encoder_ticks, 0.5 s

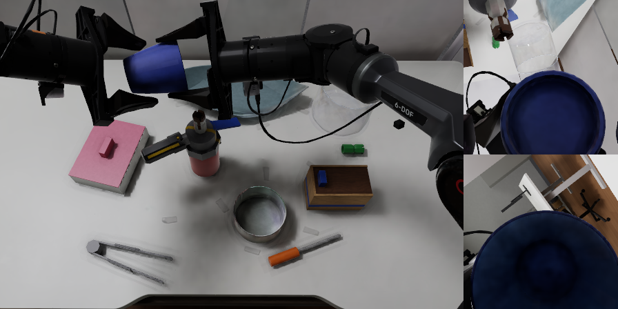R joints 24 110 -82 87 55 14, 370 63 298, 11 96 -24, -58 -13 -80, 75. L joints -9 88 -69 -53 52 -82, 354 106 301, 35 -71 -61, 94 24 26, 87. Camera 0 -28 706, 48 0 -88, 1 -100 0
2319,3303,1119,3040,2671,2207,75,1945,3049,1263,1450,2645,1115,87

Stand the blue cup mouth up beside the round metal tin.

2252,3226,1077,2779,2736,2342,64,2022,3001,1243,1471,2746,1132,48
